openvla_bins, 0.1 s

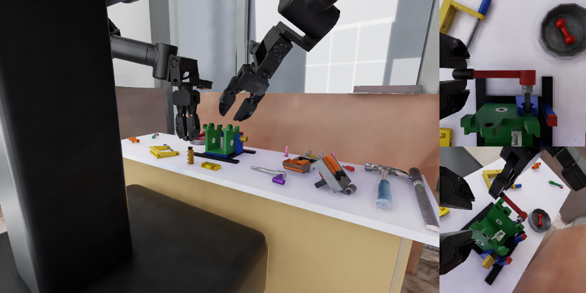R 33 -99 718, -43 63 65, 90 30 31, 33. L -113 -34 807, 1 97 22, 84 11 -54, 17. Camera 231, 0 -97 -25

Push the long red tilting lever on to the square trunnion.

128 128 128 128 128 128 104 129 128 127 128 128 128 0
